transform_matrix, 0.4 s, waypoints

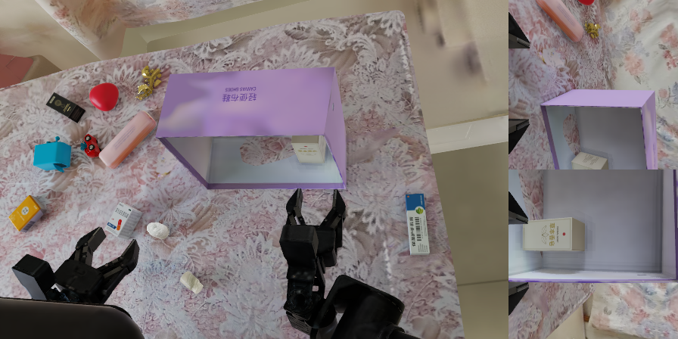R 354 -75 98, 94 -2 -33, -2 -100 0, 58. L 253 270 170, 85 -23 -47, -26 -96 0, 70. Camera 155 -198 890, 29 28 -91, 8 -96 -27
right matrix: 0.329 -0.019 0.944 0.354 -0.008 -1.000 -0.017 -0.075 0.944 -0.002 -0.329 0.098; gripper: 0.058
left matrix: 0.456 -0.263 0.850 0.253 -0.125 -0.965 -0.231 0.270 0.881 -0.001 -0.473 0.170; gripper: 0.070

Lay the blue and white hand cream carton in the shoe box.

right matrix: 0.429 0.029 0.903 0.305 0.012 -1.000 0.027 -0.207 0.903 0.000 -0.429 0.084
left matrix: 0.456 -0.262 0.850 0.253 -0.125 -0.965 -0.231 0.270 0.881 -0.001 -0.473 0.170
